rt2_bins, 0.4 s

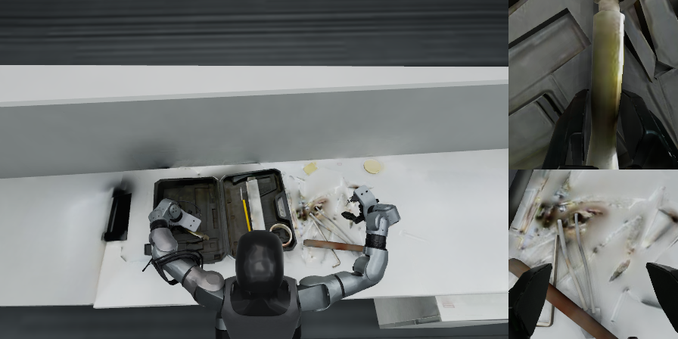R 311 -334 166, 46 30 -84, 50 -87 -4, 82. L 263 278 35, -12 -26 -96, -91 41 0, 24. Camera -117 32 1144, 51 0 -86, 2 -100 2

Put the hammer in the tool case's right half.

0 128 128 128 128 128 128 0 129 125 155 127 129 133 255
